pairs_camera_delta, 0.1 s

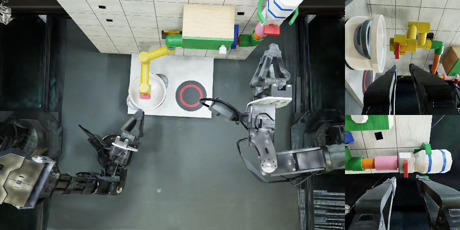R 193 -122 565, 4 -99 10, 0 -10 -99, 29. L -94 -4 843, 31 -94 10, -10 -13 -99, 18. Camera 949, -1 -9 -100

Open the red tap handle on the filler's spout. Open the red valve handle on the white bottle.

R: position x=+0 y=+0 z=+0 rotation rx=+0.1 ry=+0.0 rz=-0.1 grip=-1 | L: position x=-2 y=-4 z=+9 rotation rx=+0.6 ry=-1.6 rz=-0.5 grip=-1
